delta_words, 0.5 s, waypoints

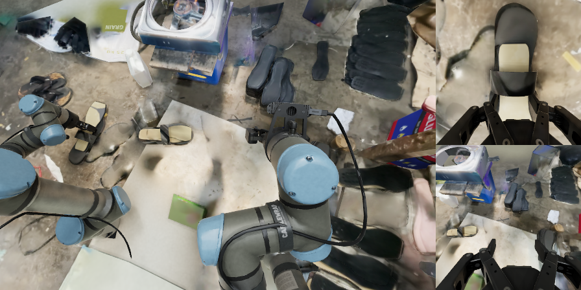R 123 560 170, 6 87 49, 99 0 -12, 88. L -713 958 319, 0 100 0, -96 0 29, 74. Camera 980, -5 97 23, 100 5 0

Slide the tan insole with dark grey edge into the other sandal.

R open 1 L left 2 up 1 near 4 tipaway 0 open 13
